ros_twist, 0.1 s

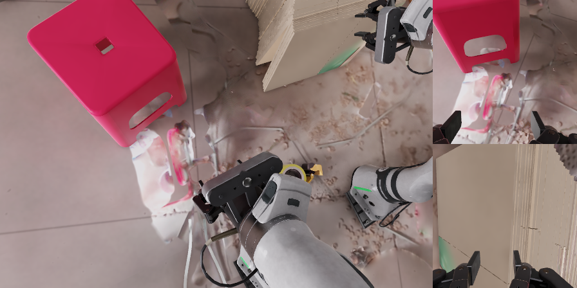R 529 -246 334, 55 -6 -83, 83 -4 56, 47. L 350 319 402, 48 0 -88, -1 -100 0, 89. Camera 403 399 921, 1 -19 -98, -45 -88 17

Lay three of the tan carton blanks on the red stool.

right_twist: {linear: {x: 0.003, y: -0.014, z: -0.008}, angular: {x: 0.04, y: 0.01, z: -0.03}}
right_gripper: {position: 0.046}
left_twist: {linear: {x: 0.000, y: 0.000, z: 0.000}, angular: {x: 0.00, y: 0.00, z: 0.00}}
left_gripper: {position: 0.089}
